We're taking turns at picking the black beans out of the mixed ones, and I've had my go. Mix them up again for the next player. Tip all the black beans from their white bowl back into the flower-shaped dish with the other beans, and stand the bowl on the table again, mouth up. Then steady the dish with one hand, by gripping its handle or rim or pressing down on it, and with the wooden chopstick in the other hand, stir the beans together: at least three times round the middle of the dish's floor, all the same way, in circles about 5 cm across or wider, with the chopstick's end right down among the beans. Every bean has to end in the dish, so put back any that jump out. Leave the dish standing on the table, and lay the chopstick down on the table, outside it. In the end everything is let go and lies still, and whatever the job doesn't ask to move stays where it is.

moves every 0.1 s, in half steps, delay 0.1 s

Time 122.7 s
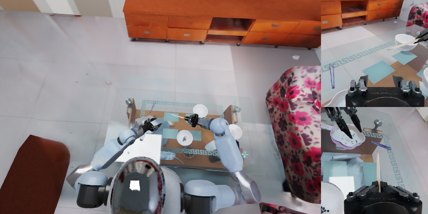C565 R544776359446571544523462590005e610734239 L504784350566555551568485428055e386757254

R495480533506492492496 L611528450483536507493
R497492513501496496496 L604526455483534507500
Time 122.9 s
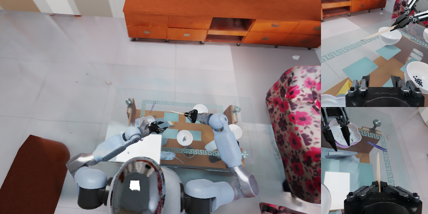C565 R543773364447572545517458589005e609733245 L516787344571559538558481421048e385752270

R500494506 L596524459485530506500e544456621
L566518475491520505500
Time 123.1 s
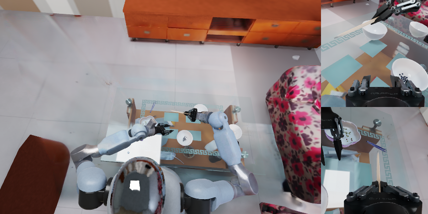C565 R543772365448573545516457589005e609733246 L527789339574563525549476416046e389748282

L540512487495512504500
L517508493497506503500e510484528
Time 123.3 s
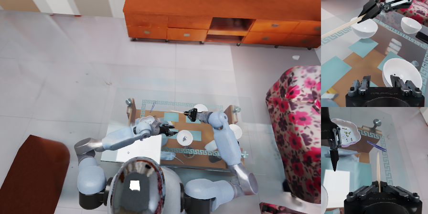C565 R543772365448573545516457589005e609733246 L533791336574564519544474414046e393746289

L506502498e501486518
L497502505
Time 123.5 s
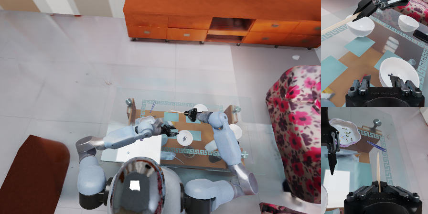C565 R543772365448573544516457589005e609733246 L535791335574565517542474413046e394745292

L497502503
hold
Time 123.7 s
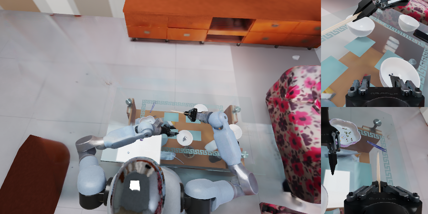C565 R543772365448573544516457589005e609733246 L535791335574565517542474413046e394744292

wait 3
L504504501
L509508502
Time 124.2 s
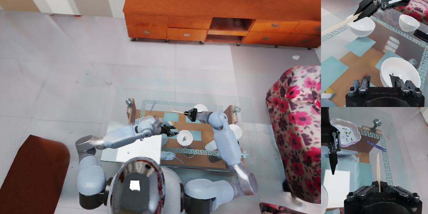C565 R543772365448573544516457589005e609733246 L535791336574565517542474413046e393744292

L523518502500500500495e514484527
L532524502500500500495e520480536
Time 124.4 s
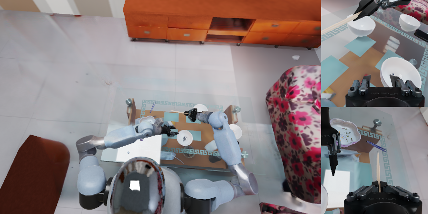C565 R543772365448573544516457589005e609733246 L536793336574565517543474414046e395744293

L534532503501502502490
L537534504500500500493
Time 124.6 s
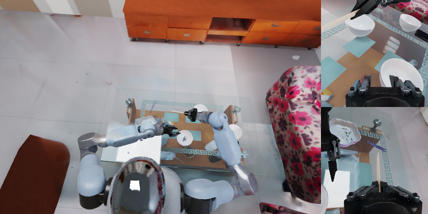C565 R543772365448573544516457589005e609733246 L540795336574565517543474413041e397742297

L533530505500500500489
L525526501500500500492e522478533
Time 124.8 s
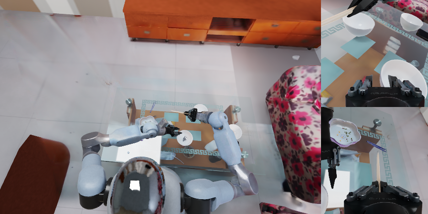C565 R543772365448573544516457589005e609733246 L543797337574565517543474413037e400743298

L516518500500500500493e513468538
L507510504
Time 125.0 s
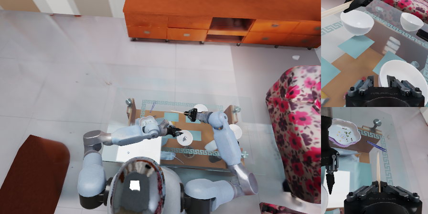C565 R543772365448573544516457589005e609733246 L546801337575564517543473414029e402741301

L505504503501502502472
L502502499500500500473
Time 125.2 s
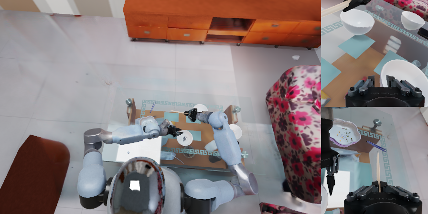C565 R543772365448573544516457589005e609733246 L546801337574565517543474413022e403739303

L502500499500500500485e500480516
L501500498500500500494e500480516
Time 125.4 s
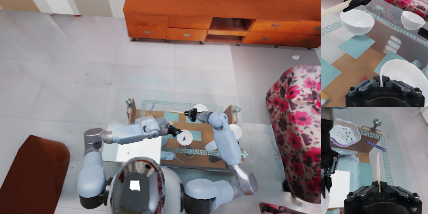C565 R543772365448573544516457589005e609733246 L547801337574565517543473414007e403739303

L498502501502502501494
L498502499501500502494
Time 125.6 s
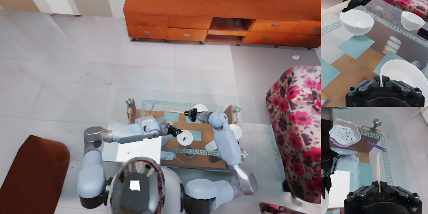C565 R543772365448573544516457589005e609733246 L547801337575565517543473413007e403737305

hold
hold
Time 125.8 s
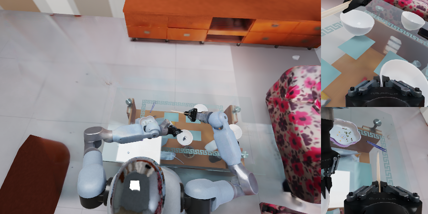C565 R543772365448573544516457589005e609733246 L547801338574565517543474413007e403737305

hold
hold
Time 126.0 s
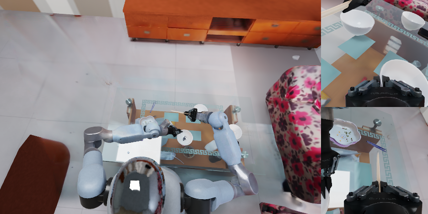C565 R543772365448573544516457589005e609733246 L547801338574565517543474413007e403737305

hold
hold
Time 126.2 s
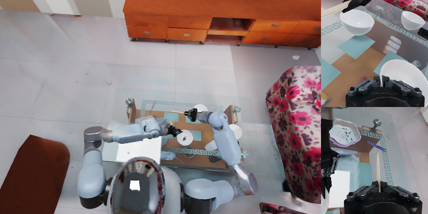C565 R543772365448573544516457589005e609733246 L547801337574565517543474413007e403737305

hold
L500492500
L500484500
L493458506502502499494
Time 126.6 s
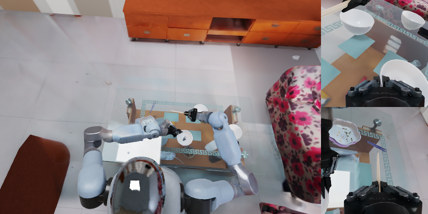C565 R543772365448573544516457589005e609733246 L546801337574566517543474414007e403737305

L489432513506502498494e478452525
L468416534514502498494e458432526
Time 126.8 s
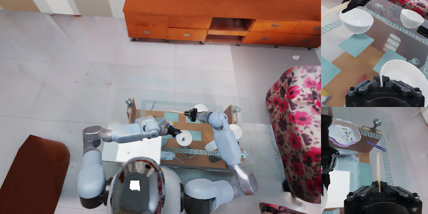C565 R543772365448573544516457589005e609733246 L544798337573567516543475413007e401734306

L445418542520504498494
L417438554523504500494
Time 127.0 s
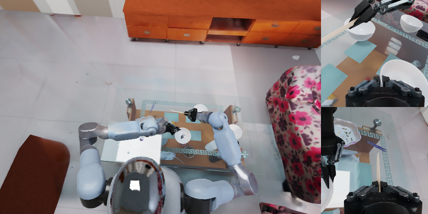C565 R543772365448573544516457589005e609733246 L540791340573566519542480412007e397728308

L406452557523506502494
L397466564526506503494e421432478
